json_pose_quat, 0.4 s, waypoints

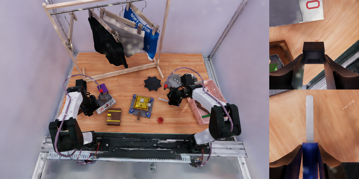R 280 -185 62, 19 57 -80, 90 -43 -9, 26. L 187 341 80, 8 -17 -98, -83 -55 3, 33. Camera -165 40 956, 51 2 -86, 2 -100 -1
{"right": {"position": [0.280, -0.185, 0.062], "rotation": [0.203, -0.809, -0.496, -0.242], "gripper": 0.026}, "left": {"position": [0.187, 0.341, 0.080], "rotation": [0.055, 0.878, -0.470, 0.073], "gripper": 0.033}}

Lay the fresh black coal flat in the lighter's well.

{"right": {"position": [0.356, -0.157, 0.062], "rotation": [0.174, -0.834, -0.427, -0.301], "gripper": 0.000}, "left": {"position": [0.211, 0.331, 0.097], "rotation": [0.030, 0.936, -0.340, 0.084], "gripper": 0.000}}
